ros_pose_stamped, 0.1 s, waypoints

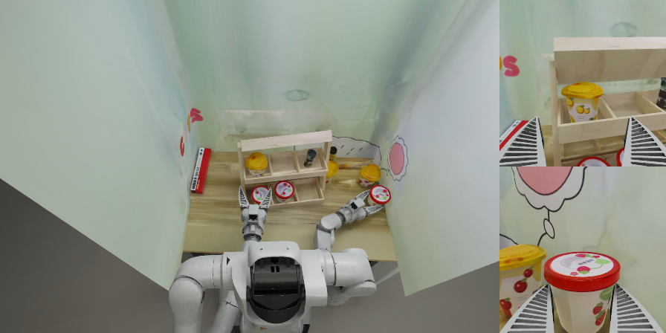R 461 -562 70, 48 -86 -18, -88 -48 -1, 84. L 416 42 289, 98 -7 -20, -7 -100 -1, 119. Camera -186 43 1434, 53 2 -85, -1 -100 -3
right_pose: {position: {x: 0.4611, y: -0.5619, z: 0.0697}, orientation: {x: 0.661, y: -0.394, z: 0.553, w: 0.322}}
right_gripper: {position: 0.0840}
left_pose: {position: {x: 0.4157, y: 0.0417, z: 0.2886}, orientation: {x: 0.774, y: -0.032, z: 0.632, w: 0.019}}
left_gripper: {position: 0.1188}

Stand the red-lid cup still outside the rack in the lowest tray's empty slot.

right_pose: {position: {x: 0.4586, y: -0.5564, z: 0.0754}, orientation: {x: 0.663, y: -0.391, z: 0.551, w: 0.323}}
right_gripper: {position: 0.0796}
left_pose: {position: {x: 0.4158, y: 0.0418, z: 0.2887}, orientation: {x: 0.774, y: -0.032, z: 0.632, w: 0.020}}
left_gripper: {position: 0.1200}
